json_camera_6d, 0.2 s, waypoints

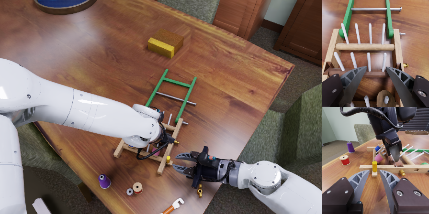R 56 194 791, -86 -6 50, 37 -75 55, 25. L -10 112 870, 16 21 96, 93 30 -22, 46. Camera 804, 0 -59 -81
{"right": {"position": [0.056, 0.194, 0.791], "rotation": [-0.340, -0.659, -0.671, 0.369, -0.750, 0.549], "gripper": 0.025}, "left": {"position": [-0.010, 0.112, 0.870], "rotation": [0.334, -0.930, 0.152, 0.929, 0.298, -0.218], "gripper": 0.046}}

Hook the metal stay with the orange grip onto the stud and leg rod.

{"right": {"position": [0.056, 0.193, 0.789], "rotation": [-0.341, -0.655, -0.674, 0.368, -0.753, 0.545], "gripper": 0.026}, "left": {"position": [-0.010, 0.113, 0.870], "rotation": [0.334, -0.930, 0.151, 0.929, 0.299, -0.218], "gripper": 0.046}}
